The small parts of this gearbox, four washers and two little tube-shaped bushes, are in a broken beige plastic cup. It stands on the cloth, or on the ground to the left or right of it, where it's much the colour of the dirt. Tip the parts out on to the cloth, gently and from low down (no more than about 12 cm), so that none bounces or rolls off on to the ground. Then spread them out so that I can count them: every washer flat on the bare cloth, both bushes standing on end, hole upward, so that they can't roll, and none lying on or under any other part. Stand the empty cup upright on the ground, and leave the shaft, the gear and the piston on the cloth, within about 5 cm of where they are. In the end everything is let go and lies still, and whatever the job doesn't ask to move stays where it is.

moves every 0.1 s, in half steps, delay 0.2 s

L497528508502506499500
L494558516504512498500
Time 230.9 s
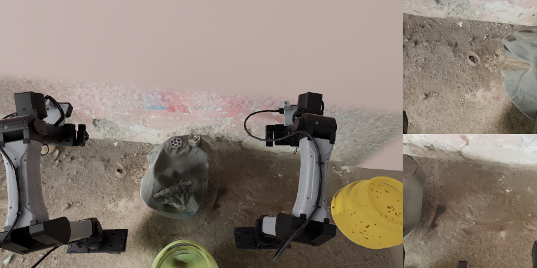C557 R572673358498590543600502502098 L395670355497588548600501503098

L495580522505518497500
L494546520510516497500
L496536529515518499500
L495540531520520499500
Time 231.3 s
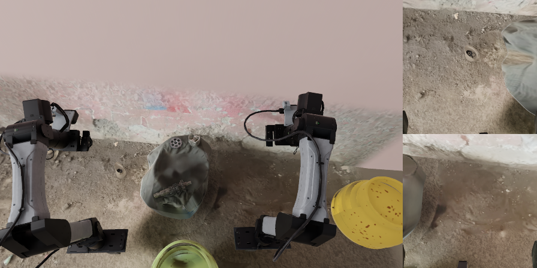C557 R572673358498590543600502502098 L395682355501590544600500498098

L496564529517522498500
L496544524513516500500
L497538530516518501500
L496540533518520500500
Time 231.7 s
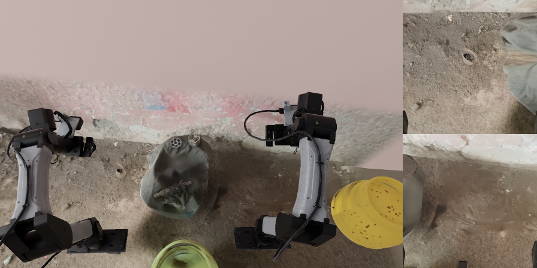C557 R572673358498590543600502502098 L394693357506589546600498491098

L494566529515522499500
L495546522513518498500
L496546529514518498500
L495552531515520499500
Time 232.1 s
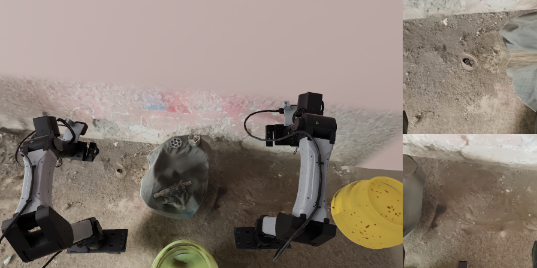C557 R572673358498590543600502502098 L393705360510587548598499482098

L496574529514522498500
L498554523510518497500
L497550526513518498500
L497550530515520499500
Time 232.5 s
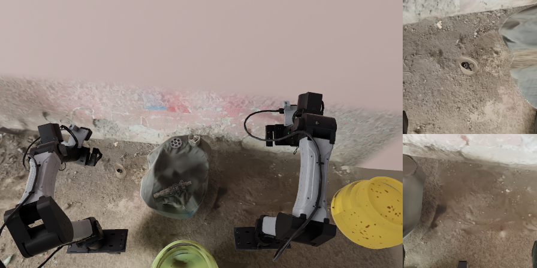C557 R572673358498590543600502502098 L393714362514586550597498475098

L497572526513520496500
L498556519509516496500
L497552521512518497500
L497552526517520498500
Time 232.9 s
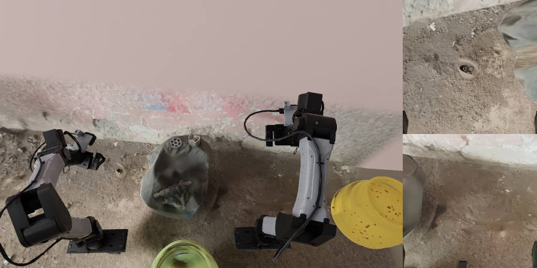C557 R572673358498590543600502502098 L392725364519585550595498468098

L496572524513522496500
L499556516511516495500
L499552521512518497500
L500552522516518497500
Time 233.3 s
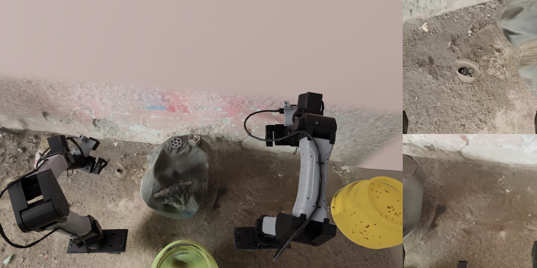C557 R572673358498590543600502502098 L391738366524583550592497460098

L501574520513520496500
L502558513509516496500
L501554515512518497500
L499554521516518497500
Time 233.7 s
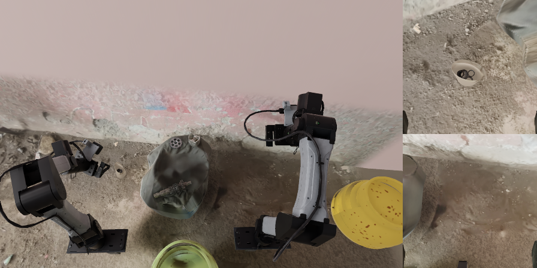C557 R572673358498590543600502502098 L391750367529582549589497454098

L500574518513520494500
L501556511510516493500
L502550513511518495500
L497550521516518497500
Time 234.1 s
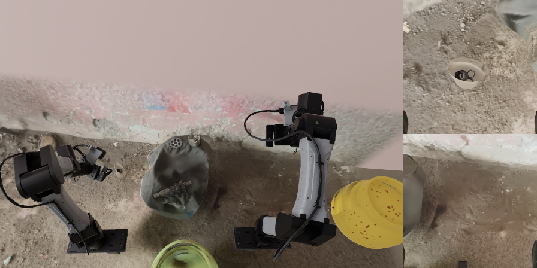C557 R572673358498590543600502502098 L391762368534581548585496447098

L497564521513518496500
L499554516511516495500
L501540515511514495500
L498530519513514494500
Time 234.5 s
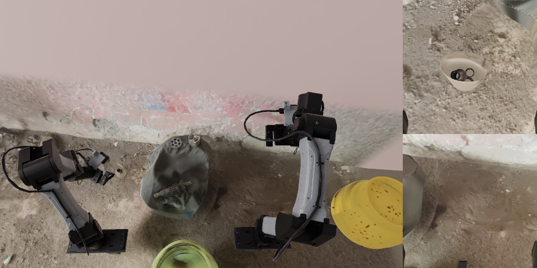C557 R572673358498590543600502502098 L391772369538579548581497441098

L500532513510512493500
L503532505507510492500
L505526502505508493500
L505520502505508493500
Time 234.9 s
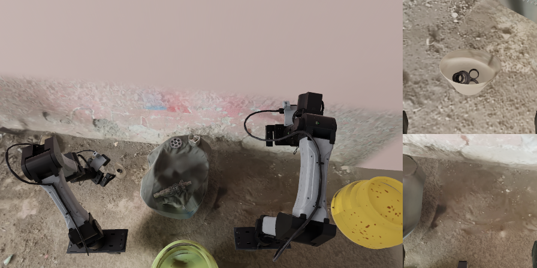C557 R572673358498590543600502502098 L390778371540578549578500437098

L504516503505506491500
L505516502505506491500
L504516500503506492500
L508518498502506490500
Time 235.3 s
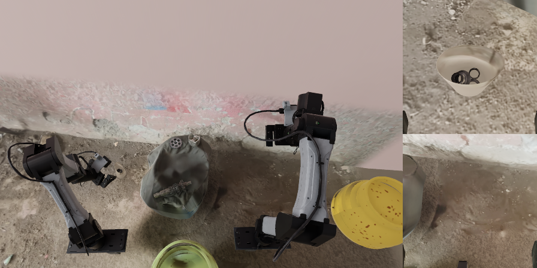C557 R572673358498590543600502502098 L390781372541577549576501435098

L508512498502504490500
L507508497502504490500
L506502495500502491500
L506502495500502491500
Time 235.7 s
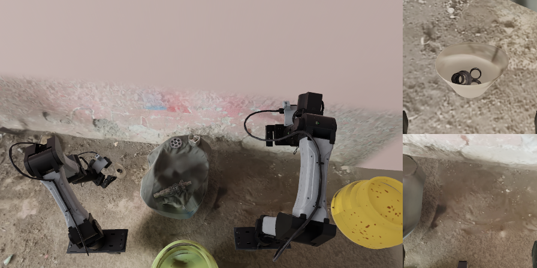C557 R572673358498590543600502502098 L390783372542577549575501434098

L506502495500502491500
L508502494500502491500
L508502494498502492500
L508502494497500495500
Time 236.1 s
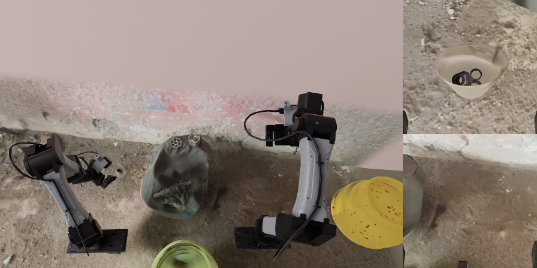C557 R572673358498590543600502502098 L390783372543576549575501434098

L505502496
L503502496
L503502496
hold
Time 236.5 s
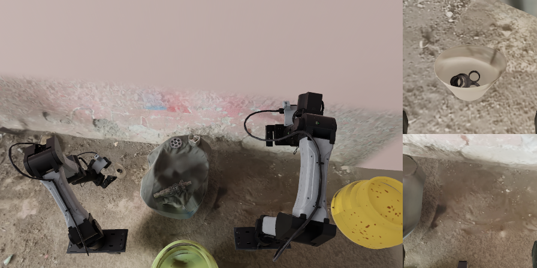C557 R572673358498590543600502502098 L390783372544575549574500433098

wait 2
L511526513507500492500
L519550526515500486500
L525568539524500480500
L527564551530500479500
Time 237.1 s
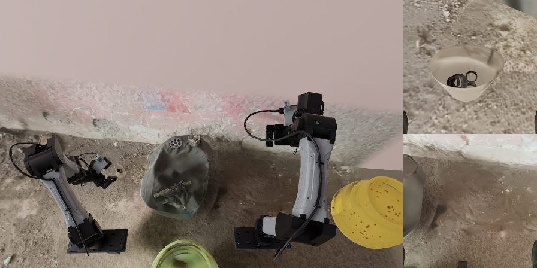C557 R572673358498590543600502502098 L392787372547573549575497433098

L520546561532500484500
L519532567531500490500
L520518559524502495500
L518514551519502498500
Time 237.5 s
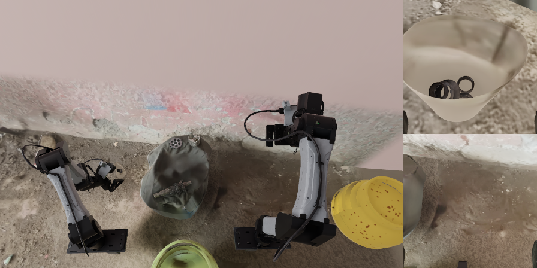C557 R572673358498590543600502502098 L395800375553564555575494434098

L513504536513500498500
L507498523509500500500
L502494514507500501495
L502492513505500502495
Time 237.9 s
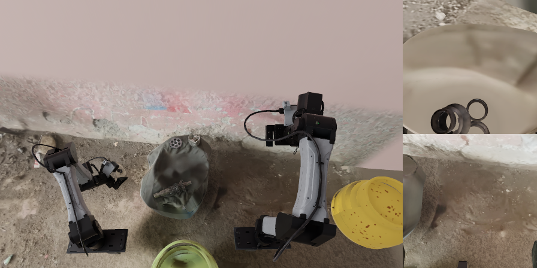C557 R572673358498590543600502502098 L397803380555559559575496434098

L503494510505500502490
L503494510505500502490
L503496507504502500490
L504498503503502501490
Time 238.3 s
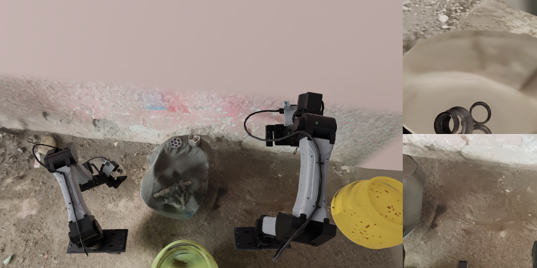C557 R572673358498590543600502502098 L397803382554559560575498434086

L503500501500500500490
L501500502500500500490
L502500499500500500490
L499500498500500500490
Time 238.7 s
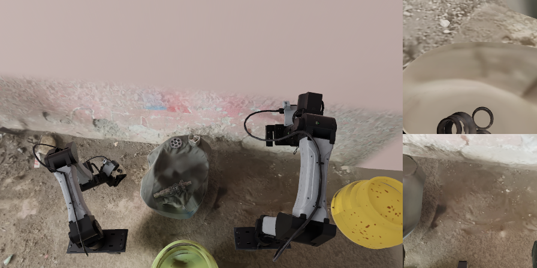C557 R572673358498590543600502502098 L398802382555558561575499434073

L499500498500500500490
L499500498500500500490
L499502498500500500495
L499502498500500500495
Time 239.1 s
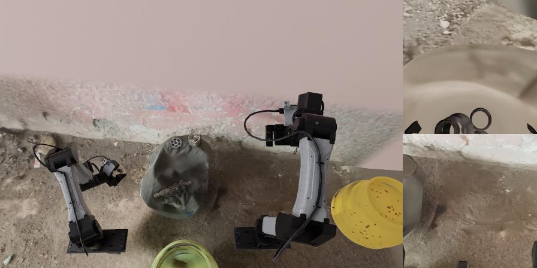C557 R572673358498590543600502502098 L398802382555558561575499434069

L499478498500500500495
L499456498500500500505
L500434500
L493414514
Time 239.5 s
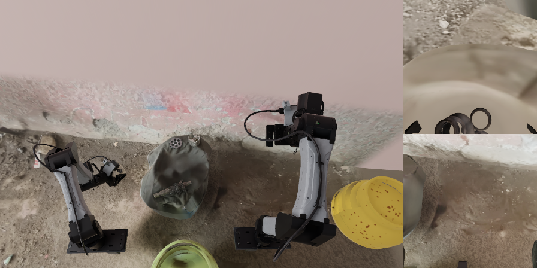C557 R572673358498590543600502502098 L399802380555558560575497434069

L486426527506500504500
L487450524506500504500
L493476512
L497486504
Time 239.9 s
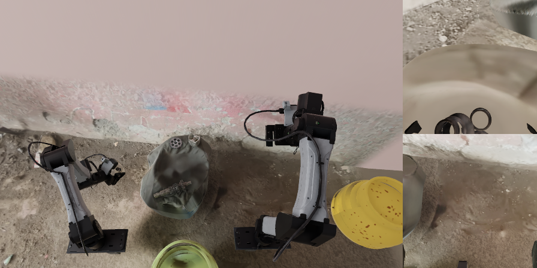C557 R572673358498590543600502502098 L398793381555558561575499434069

L496486506
L495484507
L495484509
L494484510
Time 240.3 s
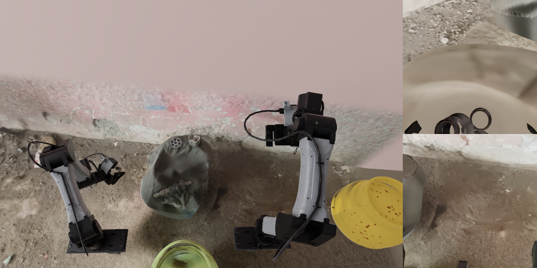C557 R572673358498590543600502502098 L399793381555558560575497434069

L495488509
L497496504
hold
hold
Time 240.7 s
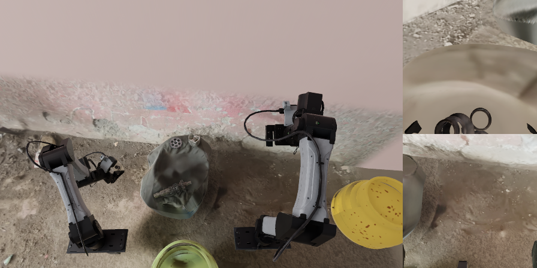C557 R572673358498590543600502502098 L398791382555558560575498434069

hold
L505462497499516503500
L511422495495532504500
L516394497492544511500
L520386495488548517500
L532408478479548521500
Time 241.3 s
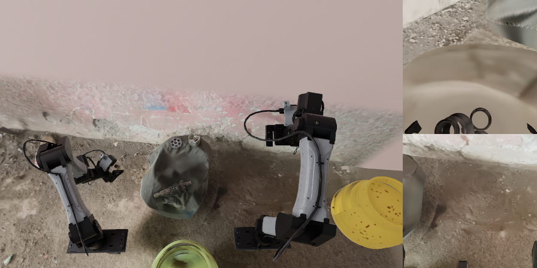C557 R572673358498590543600502502098 L397782383558560554568500427069

L540430459467546524500
L540444450463542529500
L532442451465540533500
L528434456469540537500
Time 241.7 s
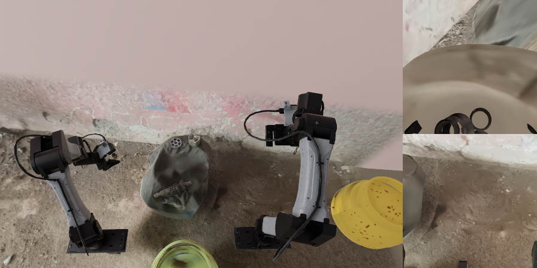C557 R572673358498590543600502502098 L402765385561569538549505413069

L525430459472540538500
L526430461475540541500
L527430458476538543500
L528432458479538543500
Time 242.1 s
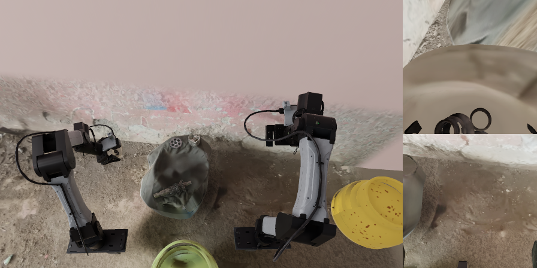C557 R572673358498590543600502502098 L407752383553582520529505405069

L529432459479538543500
L531432463484536545500
L532434465487536546500
L536438463489536547500
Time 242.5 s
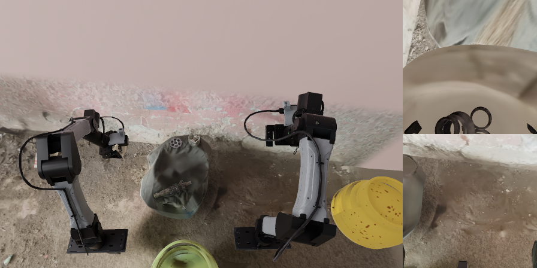C557 R572673358498590543600502502098 L414741381539592507508504400069

L537438467491536546500
L540446468496534546500
L543450469498534547500
L546458471501534548500
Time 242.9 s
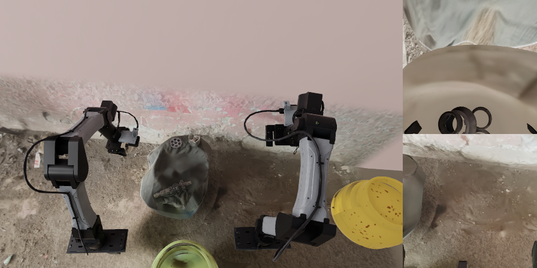C557 R572673358498590543600502502098 L425731378521598500487503401069

L549462477505534548500
L550472478509532547500
L550478480512530548500
L550488485515528546500
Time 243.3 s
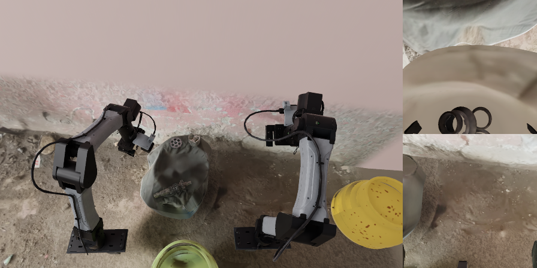C557 R572673358498590543600502502098 L436727374504600500467502406069

L551494491520528546500
L547510495523528544500
L545522501525528543500
L533526509528524544500
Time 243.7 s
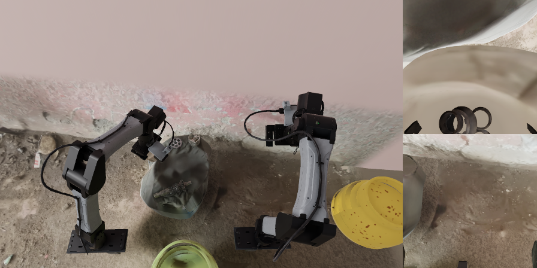C557 R572673358498590543600502502098 L450725369485598511446501416069

L519530513529520546500
L506524517531516545500
L499516521532514544500
L495508522534512544500
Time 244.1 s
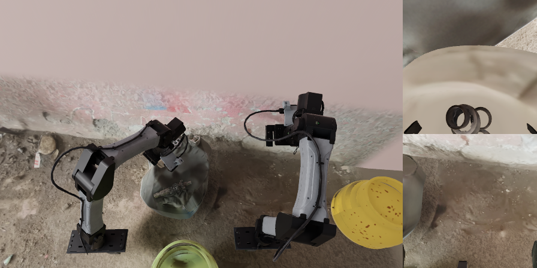C557 R572673358498590543600502502098 L458728368473593526433502425069

L496504524536512543500
L495504522536512543500
L495502522539512544500
L497500526535510541500
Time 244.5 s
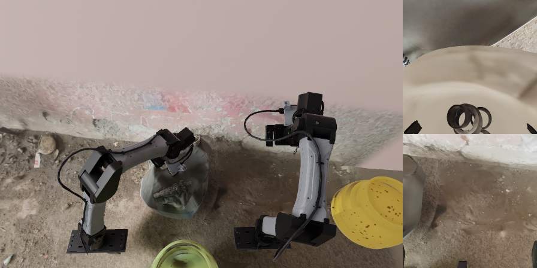C557 R572673358498590543600502502098 L460727369463583542427502432069

L498496528534508539500
L499494534530504534500
L498490538527502529500
L503488543524500526500
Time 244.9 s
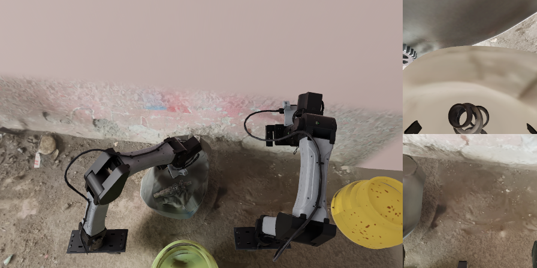C557 R572673358498590543600502502098 L461727371455571555423500437069

L509482547524500522500
L510484544524500522500
L506488541522500523500
L507494539520500524500
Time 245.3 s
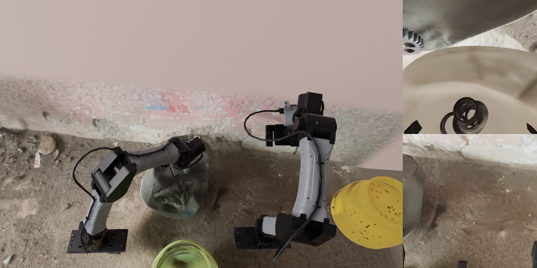C557 R572673358498590543600502502098 L463726376452563560423501437069

L509498538520500524500
L509498538520498524500
L509498538521500525500
L509496538521500525500
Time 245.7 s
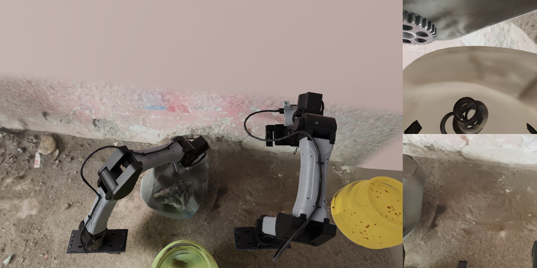C557 R572673358498590543600502502098 L466726380449557564423501437069

L506494535521500525500
L507492534521500525500
L507490534521498525500
L509490533519498526500
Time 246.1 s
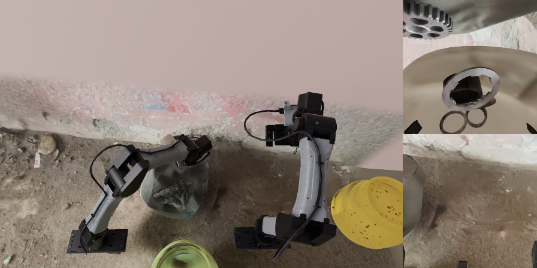C557 R572673358498590543600502502098 L468727385446550568423502437069

L508490530519498526500
L498494519514500524500
L497492512517500525500
L500490509520502528500
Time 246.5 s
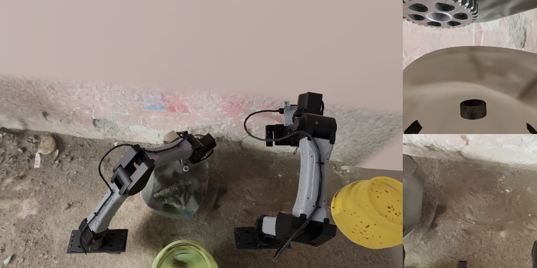C557 R572673358498590543600502502098 L470725389443543570423502437069

L505492506526504532500
L511492504529504533500
L512492501530504534500
L509494500530504534500
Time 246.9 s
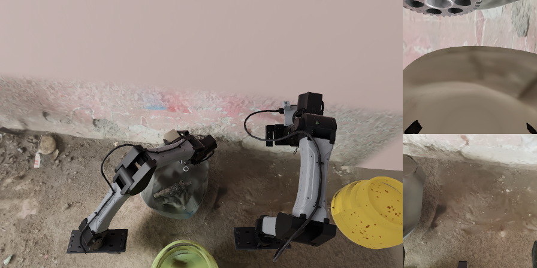C557 R572673358498590543600502502098 L471724390442536573422502437069

L505494502525504528500
L502492504521502521500
L499496503515502517500
L499494503512500516500
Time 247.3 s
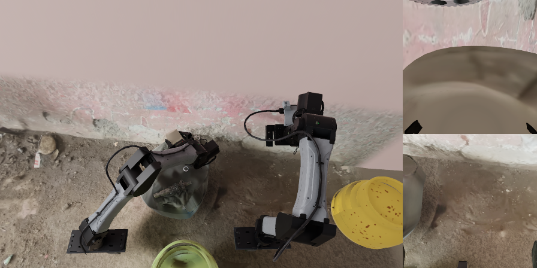C557 R572673358498590543600502502098 L472723389441523577421501439069

L498496501510500515500
L498494501510500515500
L500496500509500514500
L500498500505500511500
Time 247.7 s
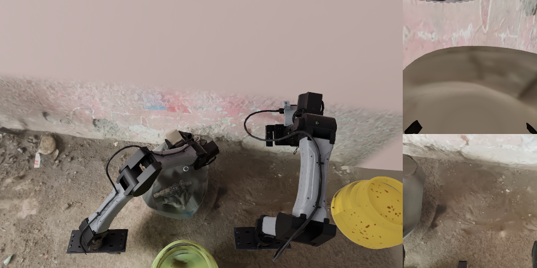C557 R572673358498590543600502502098 L472723390441520578420500439069

L500498500503500507500
hold
hold
hold
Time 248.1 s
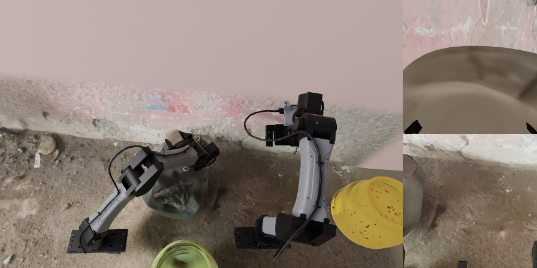C557 R572673358498590543600502502098 L472723390440515579420498440069

hold
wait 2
L479496499490492489490
L456492497480484481490
L437488493471476472490
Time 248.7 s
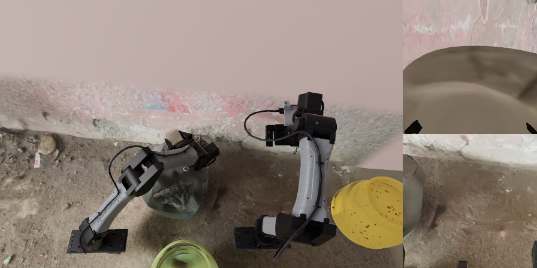C557 R572673358498590543600502502098 L472722390440515578421498439069

L419490488462470467490
R497502499500500500460 L409486486460468464490
R494504501500498500460 L413476484462466458490
R487508502500496500465 L420472481467468454490
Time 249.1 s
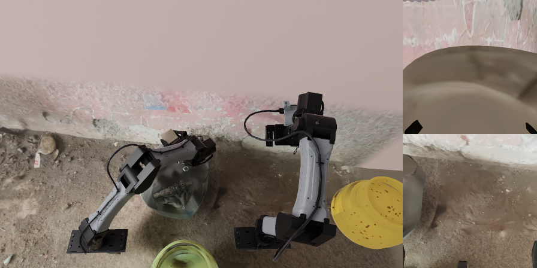C557 R572673358498590543600502502079 L463723389433532567428496431069

R481512502497496499484 L423478479469468453490
R470518503499494498492 L426488475468470451490
R467518505499494498500 L425498474468470451490
R463522507499492498500 L427508473468470451490
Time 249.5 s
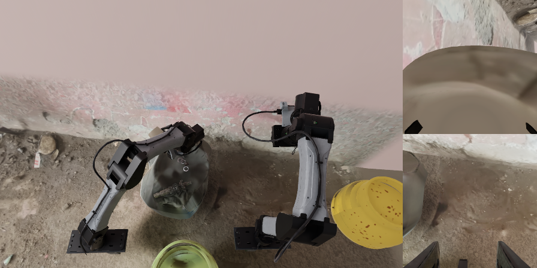C557 R569674358496591541600502505044 L451720389432553550440499420069

R461520507501492497500 L432512473470472450490
R457524507503492496500 L436518473471474449490
R452526507503490496500 L441520473475474448490
R451526508503490496500 L449520478479476443490
